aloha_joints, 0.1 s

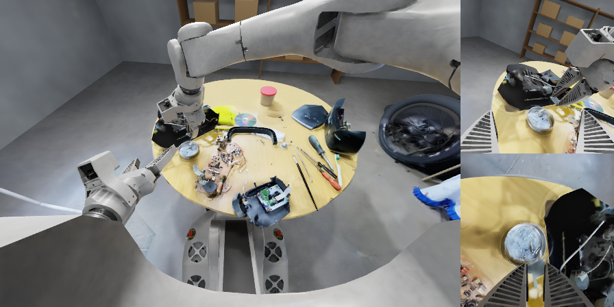R joints 24 0 -104 -83 23 -47 50, 387 181 104, 25 19 -95, 81 50 31, 23. L joints 142 -17 -9 -168 -18 32 -10, 213 252 175, 93 -1 -38, 12 -94 33, 119. Base. Head 0 50. Camera -115 23 572, 64 0 -76, 0 -100 0
[2.475, -0.294, -0.154, -2.931, -0.315, 0.556, -0.178, 0.99, 0.412, -0.005, -1.815, -1.453, 0.400, -0.821, 0.870, 0.19, 0.000, 0.000, 0.000, 0.000, 0.872]

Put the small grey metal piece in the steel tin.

[2.475, -0.294, -0.154, -2.931, -0.315, 0.556, -0.178, 0.99, 0.319, 0.074, -1.820, -1.312, 0.313, -0.762, 0.881, 0.18, 0.000, 0.000, 0.000, 0.000, 0.871]
